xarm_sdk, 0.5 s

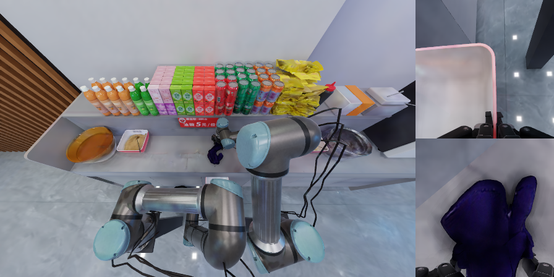R 559 -87 7, 0 0 -100, -64 -77 0, 78. L 170 -74 -171, 21 -26 -94, -98 0 -22, 6. Camera 82 4 877, 54 0 -84, 0 -100 0
right.set_servo_cartesian([559.1, -87.1, 7.1, -180.0, 0.2, -39.8])
right.set_gripper_position(755)
left.set_servo_cartesian([170.4, -74.3, -171.4, -166.8, -14.4, -93.3])
left.set_gripper_position(53)

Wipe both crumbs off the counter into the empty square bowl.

right.set_servo_cartesian([559.0, -87.2, 7.1, -179.9, 0.2, -39.8])
right.set_gripper_position(758)
left.set_servo_cartesian([174.0, -71.6, -171.2, -166.8, -14.4, -93.2])
left.set_gripper_position(2)
